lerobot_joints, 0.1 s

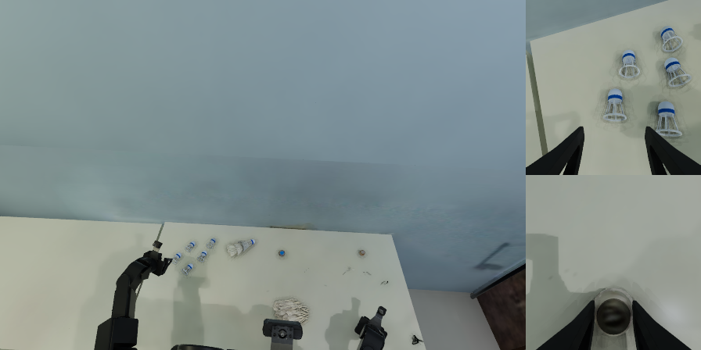R joints 22 33 5 -120 -26 -50 58, 261 -386 23, 49 -29 -82, -50 -86 0, 34. L joints 6 -54 6 73 51 -37 -44, 439 508 102, 67 -24 -70, -34 -94 0, 55. Camera -78 41 1257, 68 5 -73, 8 -100 1
{"right_j1.pos": 22.1, "right_j2.pos": 32.6, "right_j3.pos": 5.4, "right_j4.pos": -120.1, "right_j5.pos": -25.7, "right_j6.pos": -50.0, "right_j7.pos": 57.8, "right_grip.pos": 34, "left_j1.pos": 5.8, "left_j2.pos": -53.6, "left_j3.pos": 5.9, "left_j4.pos": 72.5, "left_j5.pos": 51.4, "left_j6.pos": -37.3, "left_j7.pos": -44.2, "left_grip.pos": 55}

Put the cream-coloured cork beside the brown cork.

{"right_j1.pos": 21.9, "right_j2.pos": 33.1, "right_j3.pos": 5.2, "right_j4.pos": -121.2, "right_j5.pos": -25.0, "right_j6.pos": -50.4, "right_j7.pos": 59.2, "right_grip.pos": 32, "left_j1.pos": 5.8, "left_j2.pos": -53.6, "left_j3.pos": 5.9, "left_j4.pos": 72.5, "left_j5.pos": 51.4, "left_j6.pos": -37.3, "left_j7.pos": -44.2, "left_grip.pos": 56}
